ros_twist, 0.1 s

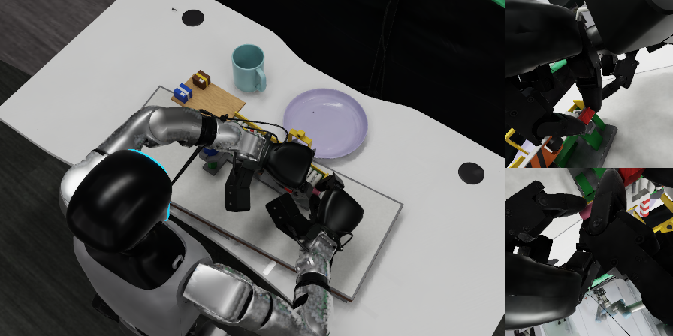R 357 -125 118, 44 61 -66, 84 -3 54, 10, tips -8 76 129, -6 96 127, -48 45 62. L 330 -77 134, 30 -1 -95, 4 100 1, 17, tips 6 -77 129, 8 -97 128, -40 -46 63. Camera -286 -384 1383, 42 27 -86, 55 -84 0

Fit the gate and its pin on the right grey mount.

right_twist: {linear: {x: 0.000, y: 0.000, z: 0.000}, angular: {x: -0.03, y: -0.17, z: 0.00}}
right_gripper: {position: 0.000}
right_thumb: {thumb_x: 0.000, thumb_y: 0.000, thumb_z: 0.000}
right_index: {index_x: 0.000, index_y: 0.000, index_z: 0.000}
right_middle: {middle_x: 0.000, middle_y: 0.000, middle_z: 0.000}
left_twist: {linear: {x: 0.003, y: 0.002, z: 0.009}, angular: {x: 0.01, y: 0.22, z: -0.02}}
left_gripper: {position: 0.000}
left_thumb: {thumb_x: 0.000, thumb_y: 0.000, thumb_z: 0.000}
left_index: {index_x: 0.000, index_y: 0.000, index_z: 0.000}
left_middle: {middle_x: 0.000, middle_y: 0.000, middle_z: 0.000}
